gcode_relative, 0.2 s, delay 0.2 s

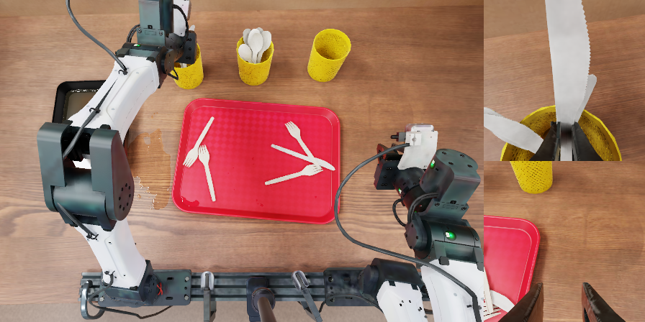R 266 -269 161, 81 0 -59, 0 -100 0, 26. L 560 167 138, 71 -10 -70, -16 -99 -2, 10. Camera 55 30 790, 29 0 -96, -2 -100 -1

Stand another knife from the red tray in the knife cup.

T1 G91 G1 X0.0 Y0.0 Z0.0 A0.0 B0.0 C0.0 S25.8
T2 G91 G1 X-1.2 Y-0.3 Z-6.1 A0.0 B0.0 C0.0 S0.0
